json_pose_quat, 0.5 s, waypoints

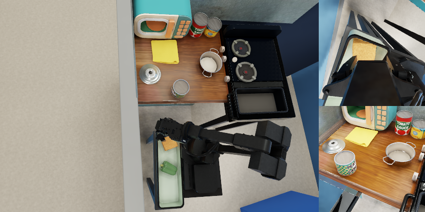R 55 121 92, -7 -27 -96, 44 -87 21, 54. Camera -1 251 770, 23 -13 -96, -3 -99 13
{"arm": {"position": [0.055, 0.121, 0.092], "rotation": [0.124, 0.965, 0.221, -0.066], "gripper": 0.054}}

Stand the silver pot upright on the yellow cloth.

{"arm": {"position": [0.198, 0.070, 0.151], "rotation": [0.109, 0.993, 0.022, -0.038]}}
